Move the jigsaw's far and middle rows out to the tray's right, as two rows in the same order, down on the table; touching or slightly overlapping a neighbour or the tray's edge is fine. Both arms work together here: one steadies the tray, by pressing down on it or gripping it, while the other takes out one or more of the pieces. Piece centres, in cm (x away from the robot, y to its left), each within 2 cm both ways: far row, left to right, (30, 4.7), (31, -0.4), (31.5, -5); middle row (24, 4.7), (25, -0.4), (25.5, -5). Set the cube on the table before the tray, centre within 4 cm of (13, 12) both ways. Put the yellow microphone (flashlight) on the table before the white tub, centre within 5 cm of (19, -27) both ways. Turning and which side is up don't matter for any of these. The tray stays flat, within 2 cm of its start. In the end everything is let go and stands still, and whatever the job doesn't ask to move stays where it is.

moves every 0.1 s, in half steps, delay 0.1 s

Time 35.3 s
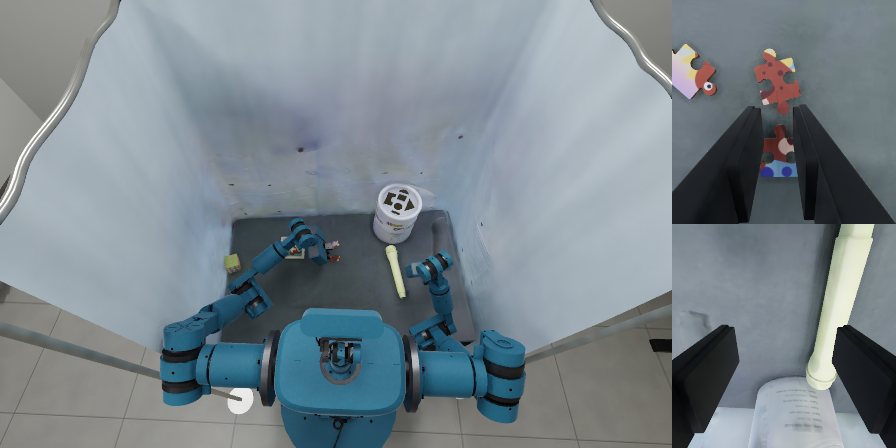C559 R578816381496597526401500486054e591807326 L488836409534594504512500401016e411791358

hold
hold
hold
hold
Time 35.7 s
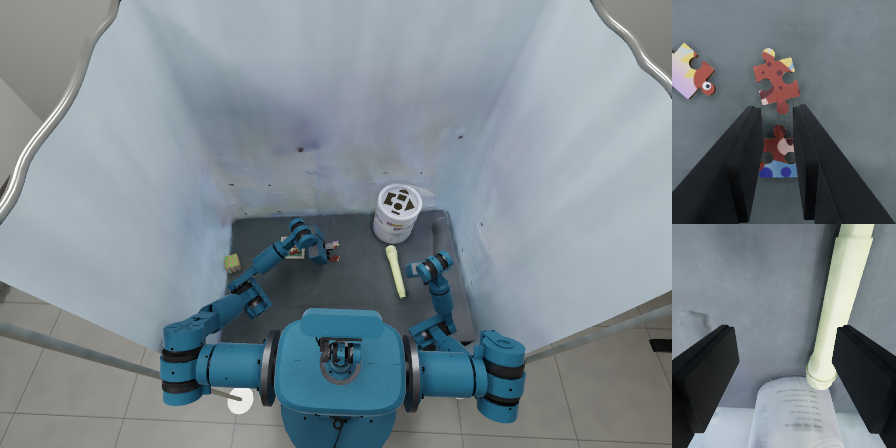C559 R578816381496597526401500486054e591807326 L488836409534594504513500401016e411791358

L494500506e498500500
L479498519502502500500e496502498
L461496532502504498500e494504496
L444498541502506498500e494504496
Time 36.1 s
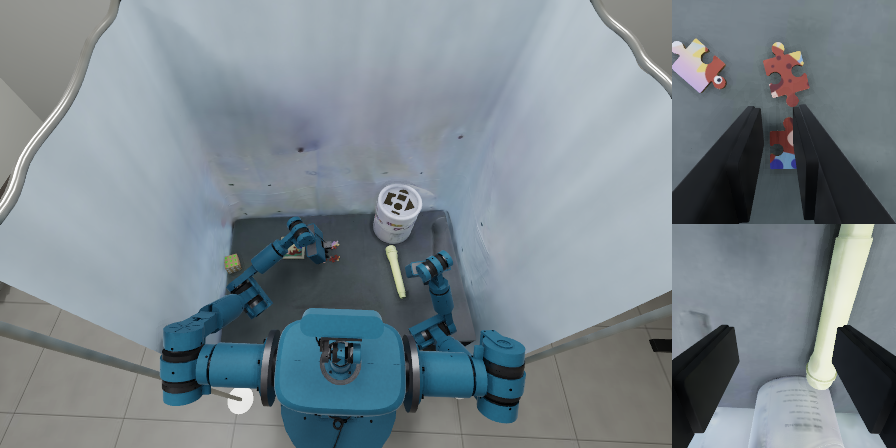C559 R578816381496597526401500486054e591807326 L483835412535594504510501401016e410791357

L430500545502506498500e494504494
L422502542500506496500e496506494
L418506534498506496500e496506492
L421510524498506494500e496506492
